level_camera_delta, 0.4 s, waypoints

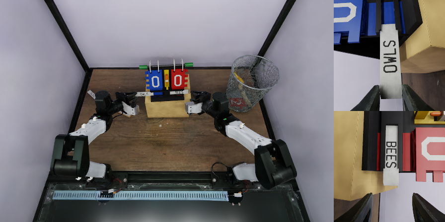R 121 750 539, -57 30 76, -3 -94 35, 43. L -173 764 556, 67 26 69, -1 94 -34, 23. Camera 959, -1 86 52, 100 1 0

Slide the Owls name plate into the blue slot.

R500500500 L522499497500498500477
